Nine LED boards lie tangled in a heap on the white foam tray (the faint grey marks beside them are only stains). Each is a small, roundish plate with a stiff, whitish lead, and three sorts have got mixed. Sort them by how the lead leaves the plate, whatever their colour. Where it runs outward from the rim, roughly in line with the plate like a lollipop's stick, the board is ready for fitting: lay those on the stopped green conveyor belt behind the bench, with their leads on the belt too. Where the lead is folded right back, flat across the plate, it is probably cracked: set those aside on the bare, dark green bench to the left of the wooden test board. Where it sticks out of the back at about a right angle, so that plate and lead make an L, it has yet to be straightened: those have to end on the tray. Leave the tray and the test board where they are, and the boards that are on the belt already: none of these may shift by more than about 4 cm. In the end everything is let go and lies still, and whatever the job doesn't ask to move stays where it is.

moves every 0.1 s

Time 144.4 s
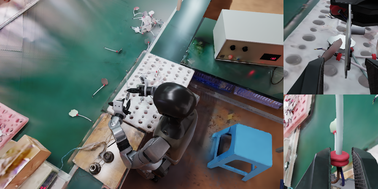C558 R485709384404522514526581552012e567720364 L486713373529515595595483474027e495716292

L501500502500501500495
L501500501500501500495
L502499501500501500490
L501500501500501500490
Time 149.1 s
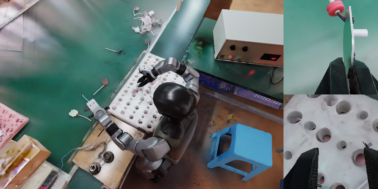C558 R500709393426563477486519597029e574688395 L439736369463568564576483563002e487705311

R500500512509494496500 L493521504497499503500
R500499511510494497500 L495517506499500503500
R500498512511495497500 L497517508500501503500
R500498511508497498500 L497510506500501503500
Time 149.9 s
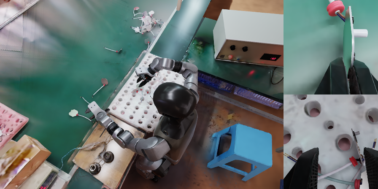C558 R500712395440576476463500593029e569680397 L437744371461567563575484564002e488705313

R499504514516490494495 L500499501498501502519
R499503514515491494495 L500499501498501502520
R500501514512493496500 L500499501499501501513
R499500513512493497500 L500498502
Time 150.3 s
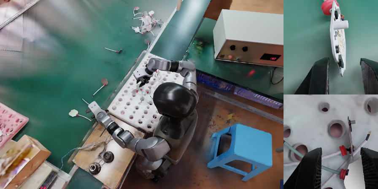C558 R501715396449584480451491587025e566678398 L437745370461568562576486564020e488705313

R498499512512493497500 L500497502
R497498513512494497500 L499498501
R497496511508497499500
R497495509505500501500
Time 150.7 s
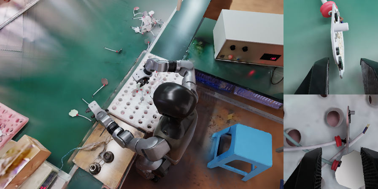C558 R501717398456589484441486580025e564677398 L437744371461568562576486563021e487705313

R496492508503502503500
R495491508502502504500
R495491508502502504500
R495491508502502504500
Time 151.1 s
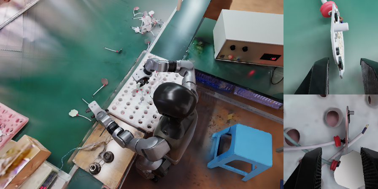C558 R501717398456588484441484579025e564677398 L437744371461568562576486563021e487705313

R497492507502502503500
R498494505
R499497503
R499498502
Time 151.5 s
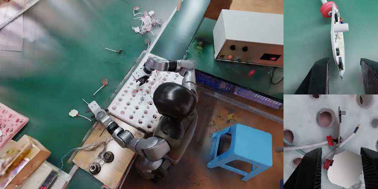C558 R500716399454588486442482580025e564677398 L437744371461568562576486563021e487705313

R499499502
hold
hold
hold
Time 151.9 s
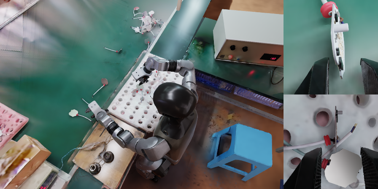C558 R500715400453587487443482580025e564677398 L437744371461568562576486563021e487705313

hold
R501515502 L501487496
R501530505 L502474493
R500530505 L503473494
R495525502 L509473494502501498500
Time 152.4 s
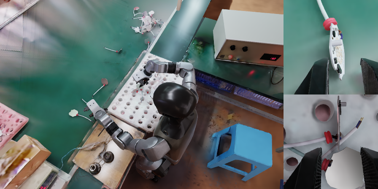C558 R500723401453588487443482580025e565680398 L437736369460567563577487563021e487705311

R492523500 L514470491502502498500
R492524498 L515467491503502499500
R495519499 L522469496505505498500
R496514499 L528472501507508498500
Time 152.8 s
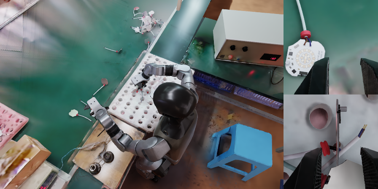C558 R498730401453587487443481580025e562684398 L442725367463564567579484559021e487706309

R497511498 L531472503509510498500
R498509498 L535475502507512499500
R498507498 L539478500506514500500
R498506497 L541482499504515501500
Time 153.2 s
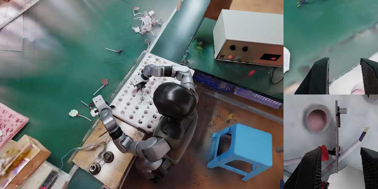C558 R497732401453587487443481580025e561685397 L454715368472558577587481546021e487707307

R499505497 L542486496502516502500
R499504498 L542489493500516502500
R499503498 L542492493500516501500
R500503497 L546495493500518501500
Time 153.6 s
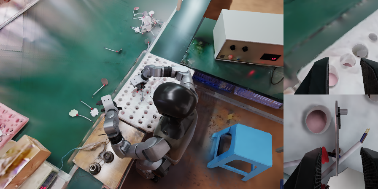C558 R496733401453588487444481580025e561686397 L466710366483556581594485530021e485707301

R500502497 L545497489499517502500
R500502497 L538498489498515502500
R500501497499500499495 L539500487498516502500
R500501497499500499495 L540502484497516503500
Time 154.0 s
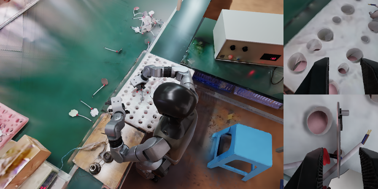C558 R496733401453588487443482580023e561686397 L477709363494557582599490514021e484706297

R500501499499500499490 L533503486497513503500
R499499499500500500490 L534503484497514503500
R499499499500500501492 L534505482496515504500e494490478
R500499500500500500494 L530505483497513503500e494488478
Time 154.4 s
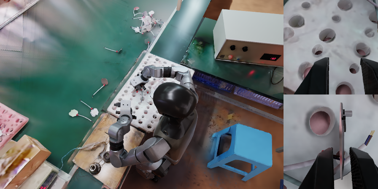C558 R496733400454588487443482580008e561686397 L489710357504560580600500495021e482703291

R500499500500500500495 L519503491498508500500
R500500501500500500495 L510501498500503497500
L502501499
hold
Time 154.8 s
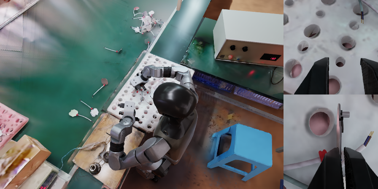C558 R496733400454588487443482580002e561686397 L493710356508561579599500489021e481701288

R500496500
R500492500500500500505
R500484500
R500480500 Le497492490
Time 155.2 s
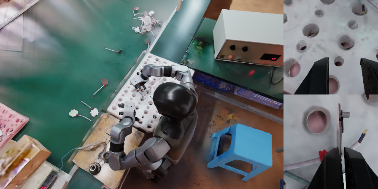C558 R496731401454588488443482580002e561685398 L493710356509561579599499490021e481702288

R500483499 Le496489488
R500486499
R500488499 L502498502
R500488499
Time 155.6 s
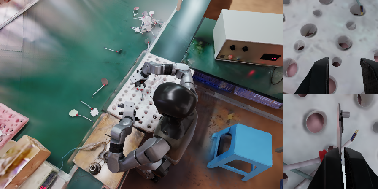C558 R496726401454588488443482580002e561682398 L494710356510561579599497490021e481699286

R500490499 Le496488490
R500491499 Le496487490
R500492499
R500492499 L502500501
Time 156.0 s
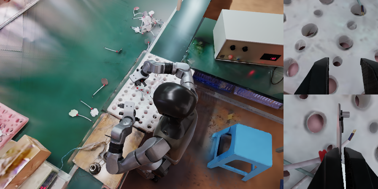C558 R496723401454588487443482580002e561681398 L493710356509561579599498490021e480697284

R499492499
R499494500
R500496500
R500498500
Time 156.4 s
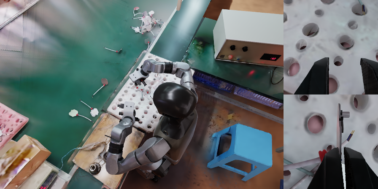C558 R496721401454588487443482580002e560680398 L493710356509561579600498491021e479696283

R500498500
hold
hold
hold
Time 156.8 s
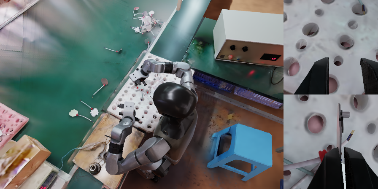C558 R496721401454588487443482580002e561679398 L493710356509561579600498491021e480697284

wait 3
R513497508499500497500 L500500516504497502500
R526494515499500494500 L501500531508495503500
R534493519498500492500 L501500541511493504500
R523498511498499494500 L497502527507494504500
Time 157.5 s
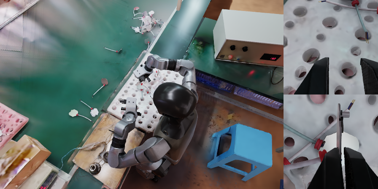C558 R504718406459590487442485580002e565676398 L495710365504553584600501495021e481701291

R524501510498500494500 L503508523506496503500
R531502513498500493500 L509514525507499501500
R539502518498501492500 L516517531509501499500
R525502510497500495500 L508512520506500501500
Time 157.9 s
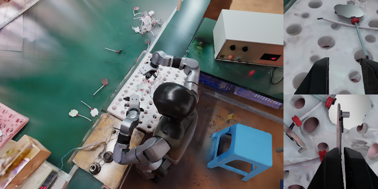C558 R514718410466593486442490581002e570673398 L497714373502547588600502496021e485707295

R524503509498501496500 L512516508506504499500
R530505511498501495500 L518523498506509497500
R539507515498502493500 L523528496508512495500
R525505509498501496500 L517515499507509498500
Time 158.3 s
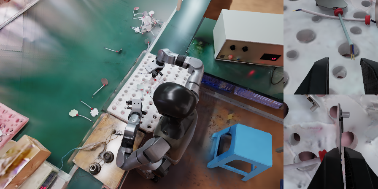C558 R525719415472595485442496581002e575670396 L503723374511541591599498488021e488710290

R518511507499501497500 L510504501504505499500
R516517505 L506498501
R518520506499502497500 L504499500
R514516505499502498500 L504498500
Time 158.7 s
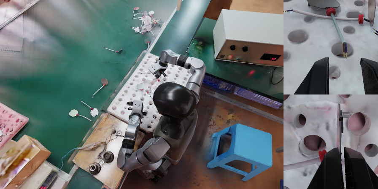C558 R530723416475595484442498581002e577670395 L504724374514539591599498486021e489711289

R508514503 L503498500
R505515501 L503498500
R503515500 L503499500
R503514500 L502499500
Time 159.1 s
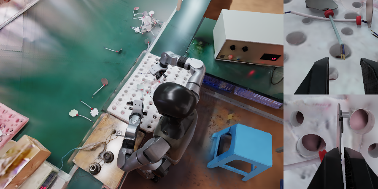C558 R530727416474595484442498582002e577672395 L504724374514538591599498485021e489711289

R504512501
R504512501
R504511501
R505512501
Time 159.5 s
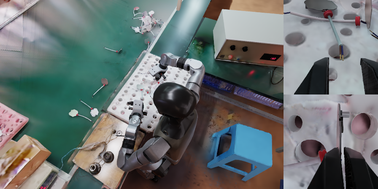C558 R530730416473595483443499582002e576673396 L504724374515538591599498485021e489711289

R505511501
R505509501500501498517
R505506501500501498517
R506505501500501498511
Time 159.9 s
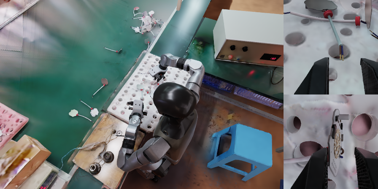C558 R530731416473595483443499582017e576674396 L504724374515538591599498485021e489711289

R506505501
R505505501
R503503502
R503502501
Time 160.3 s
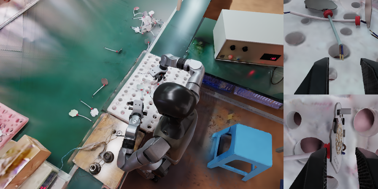C558 R531732416474595483443499582018e576674396 L504724374515538591599498485021e489711289

R502502500
hold
hold
hold
R501488501 L502511510500499500500
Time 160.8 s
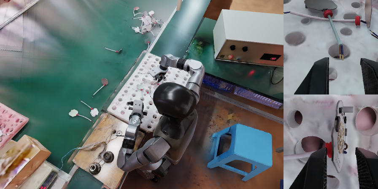C558 R531732416475595483443499582018e576674396 L505724375515538591599498485021e490711289

R502476502 L503522520500498500500
R501476501 L501523519
R502472500499500501515 L500521521
R505468501499500501515 L502517525500499502500
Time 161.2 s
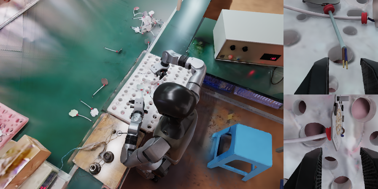C558 R533724418476596485443499582028e577670395 L506731382513538591599497487021e492714295

R507467502499500501525 L502514524
R507472502499499501518 L499512516
R508475503499500501526 L499507510
R509475504499500502518 L500503508
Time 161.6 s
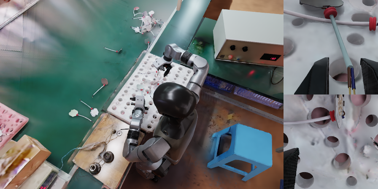C558 R537715419477596485443500582060e579666393 L506734387512539591599497488021e494715300

R509475503499500502526 L500501505
R509475503499500502518 L500500504
R505483502499500502510 L501499503
R501491501 L501498502
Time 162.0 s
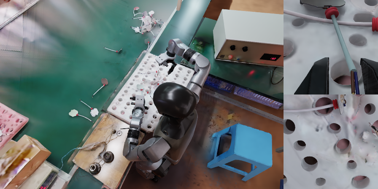C558 R540708420477596484443500582082e580663392 L506735388512539591599497488021e495715301

R499496500 L501498502
R498497499 L501498502
R498498499 L500499501501501501495
R498498499 L500499501501500501495
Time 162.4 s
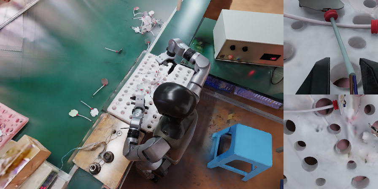C558 R540708420476596484443500582082e580663392 L506734389512539591599498488018e495715302

R499498500 L500500500500500500490
L500500500500500500491
L500500500500500500493
L500500500500500500495
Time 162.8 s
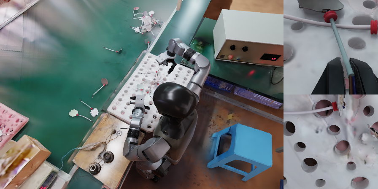C558 R540707420475595483443499582082e580663392 L506734389512538592599499488005e495715302

L500500500500500500495
hold
hold
hold
L500500500500500500505
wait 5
L500494500
L500488500
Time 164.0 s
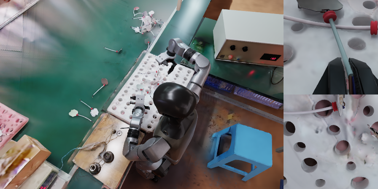C558 R540707420475595483443499582082e580663392 L506734389512538592599499487004e494715302

L500479500
L500475500
L500479499
L500482499e501500503
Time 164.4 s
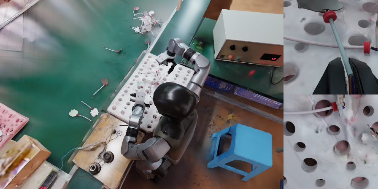C558 R540707420475595483443499582082e580663392 L507726389512538592599499487004e492713303

L499485499e501500503
L498486500
L498489499
L499490499
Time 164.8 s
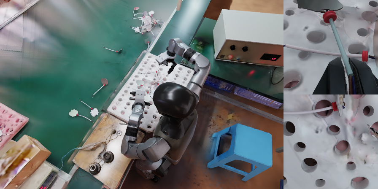C558 R540707420475595483443499582082e580663392 L506722389512539591599499487004e492713304

L500491500
L500492500
L500492500
L500492500
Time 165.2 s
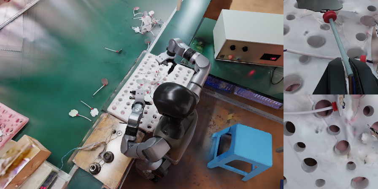C558 R540707420475595483443499582082e580663392 L507720389512539591599499487004e492712305

L499493500
L499496500
L499498500
hold
